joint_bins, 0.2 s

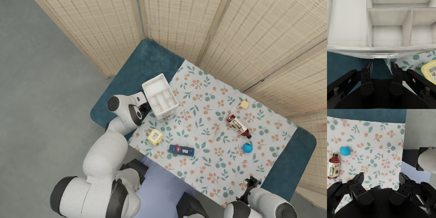R joints 1 -40 0 -154 -1 114 45, 332 -249 316, 0 -2 -100, -100 -2 0, 85. L joints -1 -2 23 -150 -44 156 47, 443 403 150, 32 -20 -93, -52 -85 0, 45. Camera 316 193 1241, 15 9 -98, 54 -84 0

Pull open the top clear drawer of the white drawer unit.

128 128 128 128 128 128 128 255 126 133 126 132 122 129 130 135
